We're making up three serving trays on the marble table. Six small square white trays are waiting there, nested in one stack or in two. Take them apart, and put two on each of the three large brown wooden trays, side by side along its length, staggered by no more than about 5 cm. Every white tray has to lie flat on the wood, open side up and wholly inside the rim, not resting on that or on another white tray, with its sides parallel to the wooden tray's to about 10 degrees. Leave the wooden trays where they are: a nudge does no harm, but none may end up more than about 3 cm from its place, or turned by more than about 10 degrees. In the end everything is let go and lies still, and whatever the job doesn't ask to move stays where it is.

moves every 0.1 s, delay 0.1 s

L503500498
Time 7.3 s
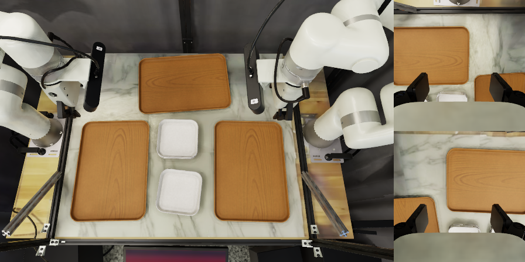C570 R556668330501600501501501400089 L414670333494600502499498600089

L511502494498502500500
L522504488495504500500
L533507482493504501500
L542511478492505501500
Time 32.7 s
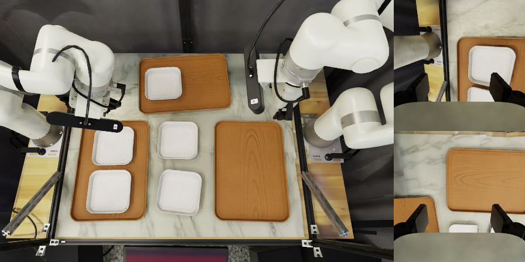C570 R556668330501600501501501400089 L415684332457590499590543501089

R477506486495497500500
R466510481493497500500
R458515474491497499500
R451521471490498499500
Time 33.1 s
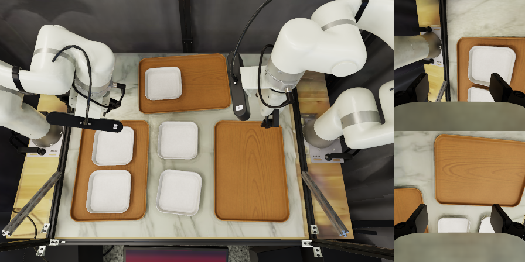C570 R545671323500600492505492400089 L415684332457590499590543501089

R445527469489499499500
R443534469489500499500
R442540469489502499500
R444546471489503499500
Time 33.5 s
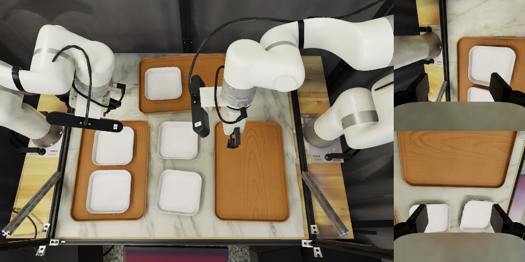C570 R521683310500597475506475403089 L415684332457590499590543501089

R446553475491504499500
R451557479493506499500
R458559483494506498500
R465558488495506498500
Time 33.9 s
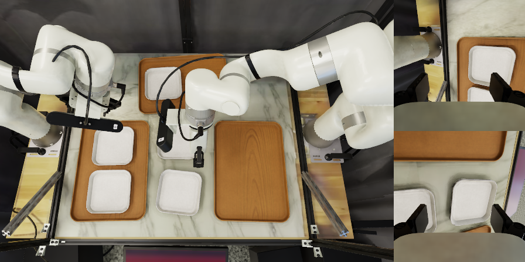C570 R499704299498593462499462407089 L415684332457590499590543501089

R472554491497506499500
R479546494498506499500
R486535497499504499500
R493520499
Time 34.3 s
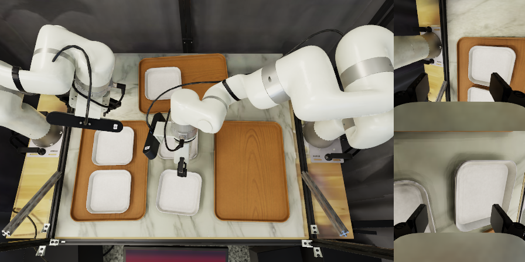C570 R488725296495591458490458410089 L415684332457590499590543501089

R497507499
hold
hold
hold
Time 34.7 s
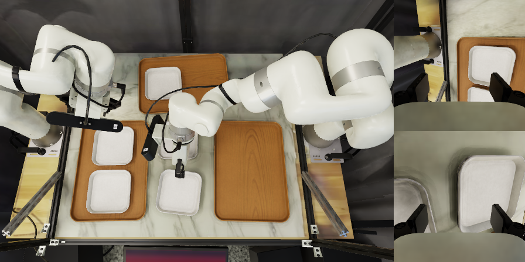C570 R486728296495591458490458410089 L415684332457590499590543501089

hold
R500502499500501500460
R500504498500501500460
R501506497500500499460
R501505498500500499461
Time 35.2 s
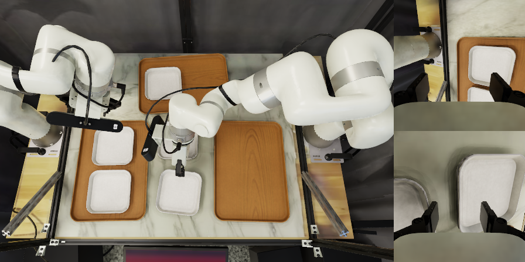C570 R486729295495591459489458410056 L415684332457590499590543501089

R500504498500500500474
R500503498500500500485
R501503498
R500503499
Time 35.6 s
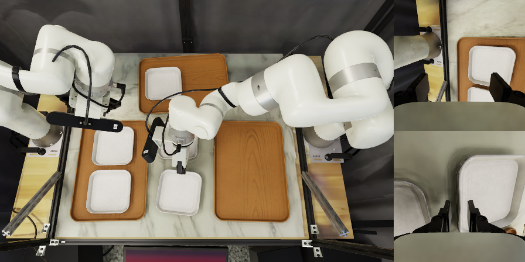C570 R486731295495591459489458410024 L415684332457590499590543501089

R500502499
R500502499
R500502498
R500503498
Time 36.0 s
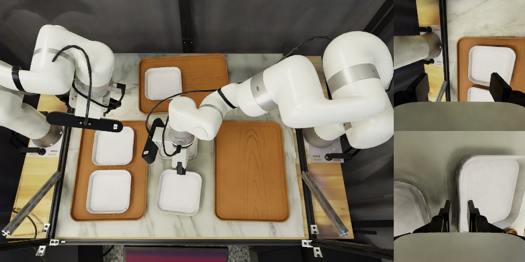C570 R486732294496591459489458410024 L415684332457590499590543501089

R500502499
R500502499
R500502499
R500503499
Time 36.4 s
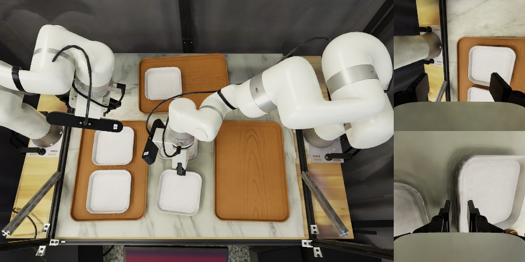C570 R486732294496591459489458410024 L415684332457590499590543501089

R500503499
R500502499
hold
hold
